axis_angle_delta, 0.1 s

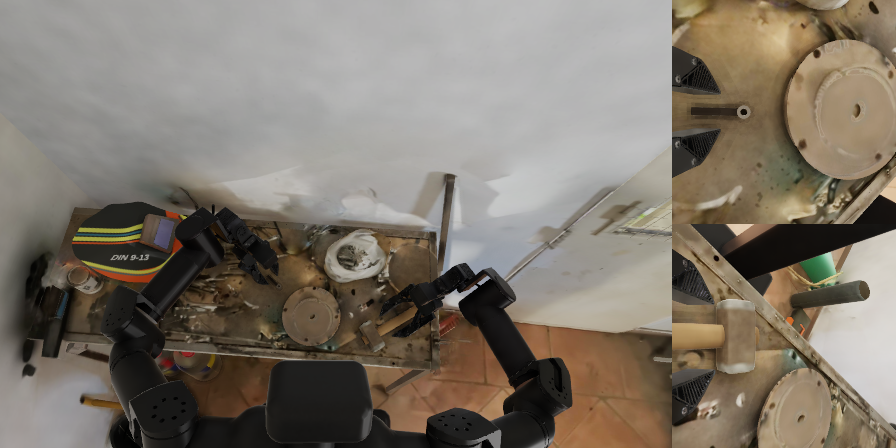R 318 -174 48, -41 62 -67, 83 55 1, 58. L 437 184 27, -23 -30 -92, -78 63 0, 32. Camera 50 -25 1282, 41 2 -91, 7 -100 2

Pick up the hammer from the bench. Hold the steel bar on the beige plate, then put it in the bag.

right position: -0.1 0.0 -0.4; rotation: -0.96 0.05 0.29 0.5; gripper: 5.6
left position: 0.1 0.2 -0.2; rotation: 0.80 -0.48 -0.36 0.4; gripper: 3.1
